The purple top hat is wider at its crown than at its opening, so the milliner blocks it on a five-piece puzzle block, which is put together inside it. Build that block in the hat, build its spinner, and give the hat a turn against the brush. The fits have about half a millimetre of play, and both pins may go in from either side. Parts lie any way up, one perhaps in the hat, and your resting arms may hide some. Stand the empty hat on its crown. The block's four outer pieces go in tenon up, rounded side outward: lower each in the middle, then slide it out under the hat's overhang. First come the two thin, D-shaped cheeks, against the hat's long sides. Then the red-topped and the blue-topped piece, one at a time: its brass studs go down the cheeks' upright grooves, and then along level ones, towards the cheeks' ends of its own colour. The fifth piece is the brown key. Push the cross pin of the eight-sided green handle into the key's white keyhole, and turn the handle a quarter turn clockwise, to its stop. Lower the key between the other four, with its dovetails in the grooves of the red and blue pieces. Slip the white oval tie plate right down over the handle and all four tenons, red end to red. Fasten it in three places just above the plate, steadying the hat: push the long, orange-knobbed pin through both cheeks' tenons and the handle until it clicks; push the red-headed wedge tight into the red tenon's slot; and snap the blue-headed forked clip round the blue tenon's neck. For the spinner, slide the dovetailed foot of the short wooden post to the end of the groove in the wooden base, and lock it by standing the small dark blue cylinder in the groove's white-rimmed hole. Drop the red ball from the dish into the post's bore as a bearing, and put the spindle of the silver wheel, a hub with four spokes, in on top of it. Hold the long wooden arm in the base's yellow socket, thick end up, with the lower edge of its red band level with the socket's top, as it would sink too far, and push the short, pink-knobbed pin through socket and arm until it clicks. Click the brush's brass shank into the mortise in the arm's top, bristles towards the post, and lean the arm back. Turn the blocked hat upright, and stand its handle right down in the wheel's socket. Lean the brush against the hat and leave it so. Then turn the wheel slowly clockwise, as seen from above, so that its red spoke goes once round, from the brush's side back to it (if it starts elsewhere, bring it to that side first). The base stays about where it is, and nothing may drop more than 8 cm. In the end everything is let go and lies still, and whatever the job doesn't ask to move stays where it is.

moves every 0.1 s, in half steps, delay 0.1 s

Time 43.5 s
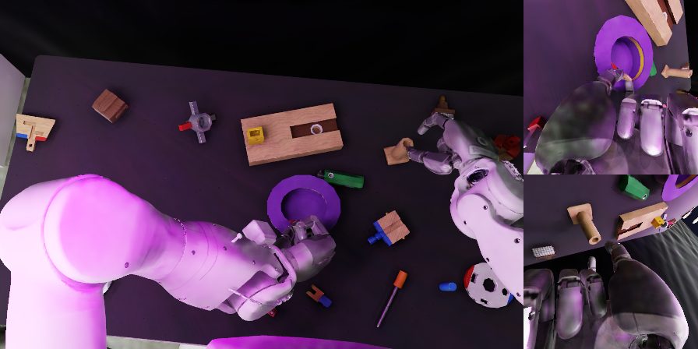C576 R574711319457586526441494420035e616655209 L518721280503567574600497498013e448617263

hold
hold
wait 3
L500500498500500500518
L500500496500500500518
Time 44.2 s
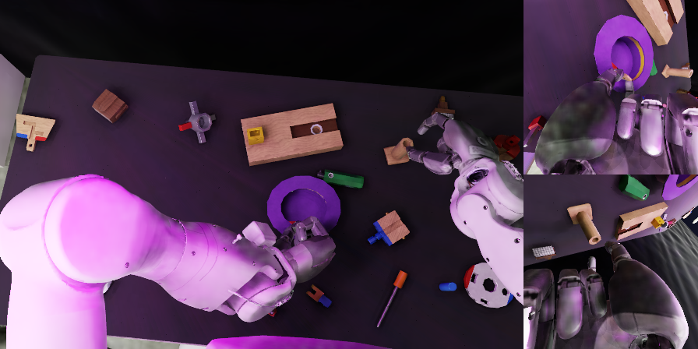C576 R574711319457586526441494420035e616655209 L518721280503567574600497499013e448618263

L500500496500500500513
hold
L502490496
L501482492
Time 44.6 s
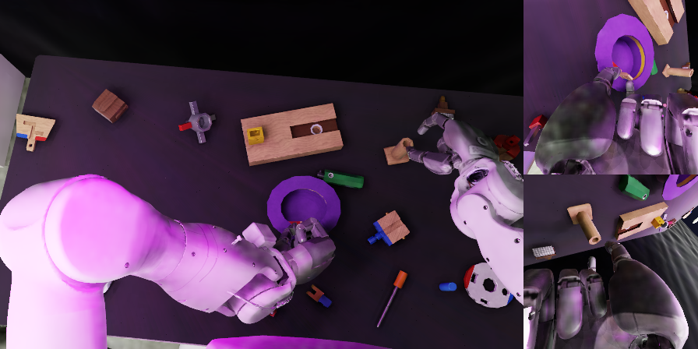C576 R574711319457586526441494420035e616655209 L518720279503567574600497498025e448617263

L499476492
L499474490
L499474490
L499482492
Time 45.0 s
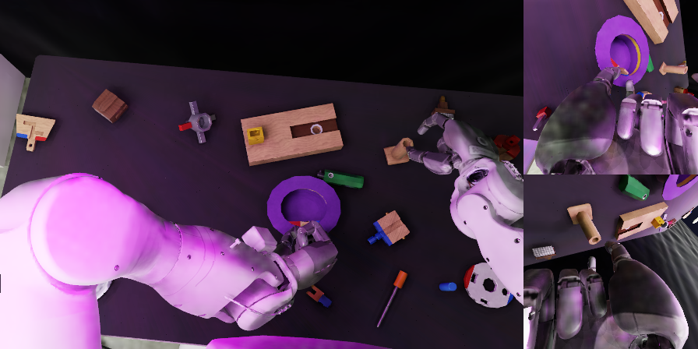C576 R574711319457586526441494420035e616655209 L518716277503567574600497498025e447614262

L500492498e490502499
Le490506501
hold
hold
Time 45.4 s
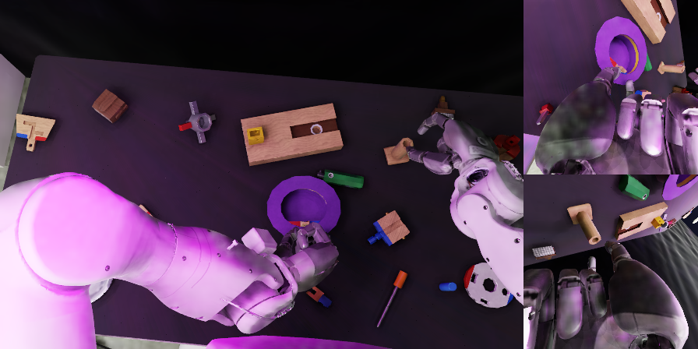C576 R574711319457586526441494420035e616655209 L518714276503567574600497499025e445614262

hold
L492500519500494500500e492504501
L467502568502476498500e468512499
L423504627503454494500e439522495
L368506671503436494500e414528487
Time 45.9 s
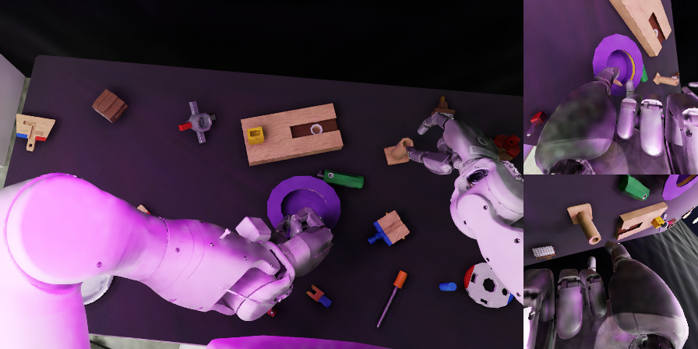C576 R574711319457586526441494420035e616655209 L513714287494566575599496511025e440616261

L307510690501422494500e397534477
L244514679501412494500e389536464
L190518646502408496500e388536452
L311512571502448498500e436522469
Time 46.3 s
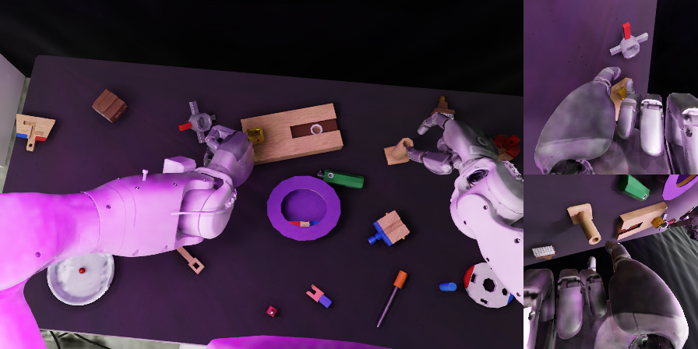C576 R574711319457586526441494420035e616655209 L467716325455566560575491565025e420622256

L301508540502450498500e442518464
L214506533504430498500e424522446
L189506504502426502500e423522438
L262502479502444502500e446516449
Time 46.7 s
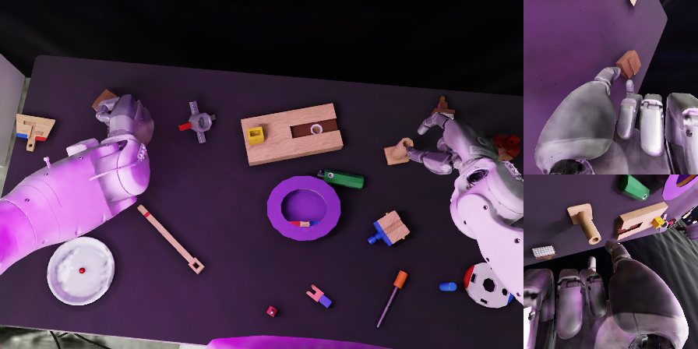C576 R574711319457586526441494420035e616655209 L414718334433566535538489592025e404627247

L357498477502468500500e468508469
L448500487502488500500e489502487
L492500497
hold
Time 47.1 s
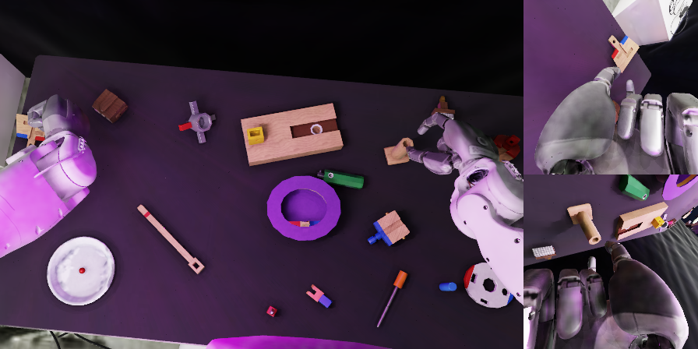C576 R574711319457586526441494420035e616655209 L388718330427565522518488598025e398629241

hold
hold
L489510505e504506504
L461532512e513524511
L445548516e520538514
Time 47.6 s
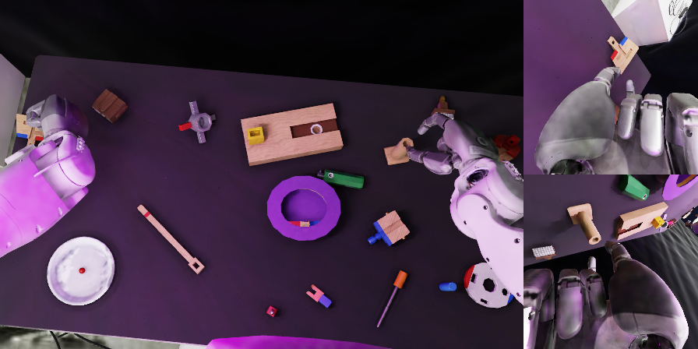C576 R574711319457586526441494420035e616655209 L386720331427565522518488598025e399630241

L459540510e515534510
L484518504e506516503
L500504500
hold
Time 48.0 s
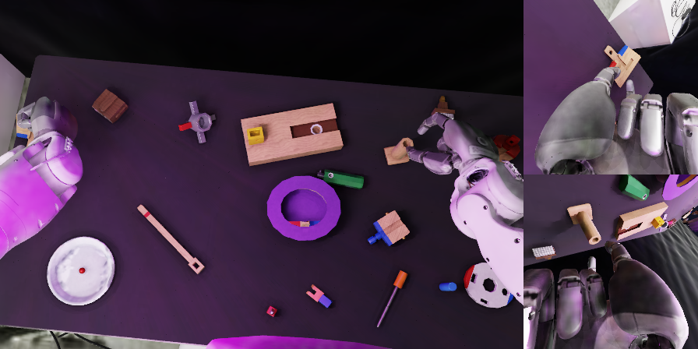C576 R574711319457586526441494420035e616655209 L379726333427565522518488598025e401635243

hold
hold
hold
L496498500500500500538
L494496503500500500538
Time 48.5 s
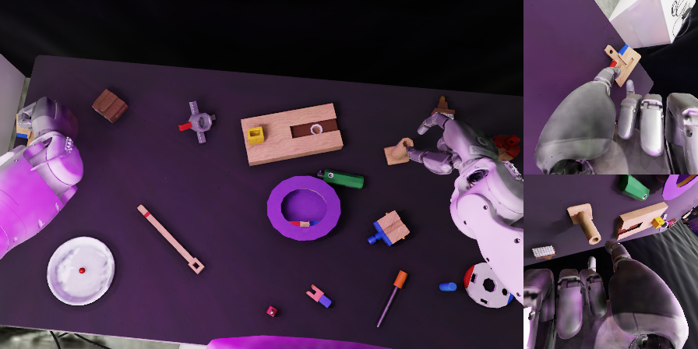C576 R574711319457586526441494420035e616655209 L379726333427565522518488598044e401635243

L496498502500500500519
hold
L496510502
L492518503
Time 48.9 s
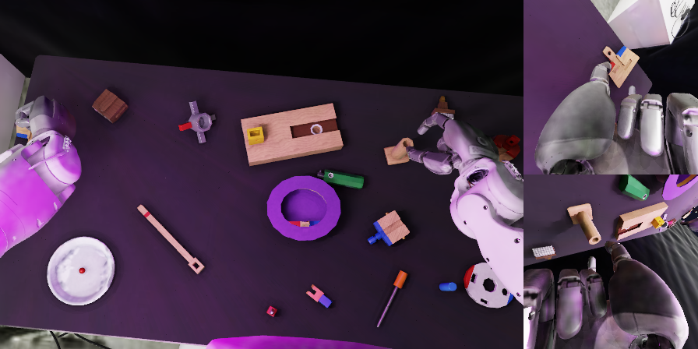C576 R574711319457586526441494420035e616655209 L378726334427564522518488598061e402636243

L494520501
L494520501
L496516502
L498512502
